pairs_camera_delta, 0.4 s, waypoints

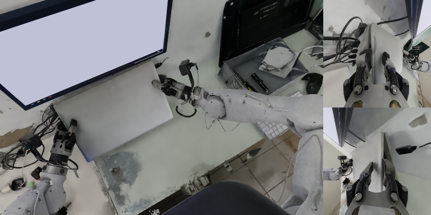R -24 -100 855, -93 -36 9, 26 -47 84, 23. L -320 55 779, 15 -92 35, 81 -9 -57, 26. Camera 914, 0 -44 -90

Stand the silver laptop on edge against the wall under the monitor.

R: position x=-7 y=-5 z=-3 rotation rx=+1.3 ry=-1.4 rz=+0.1 grip=-23 | L: position x=-3 y=-6 z=+2 rotation rx=+1.3 ry=-0.6 rz=+0.3 grip=-26
